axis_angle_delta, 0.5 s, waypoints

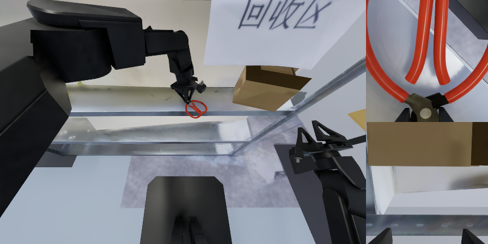R 406 -423 76, 100 4 3, -3 1 100, 51. L 577 3 25, -21 -17 -96, -72 70 3, 20. Base. Camera 219 24 436, 50 0 -87, 0 -100 0

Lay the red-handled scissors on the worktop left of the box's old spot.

right rotation: -0.27 0.19 0.94 0.1; gripper: 5.0
left position: -0.3 0.0 -0.2; rotation: 0.30 0.41 -0.86 0.6; gripper: 0.0
base: 0.0 0.0 0.0
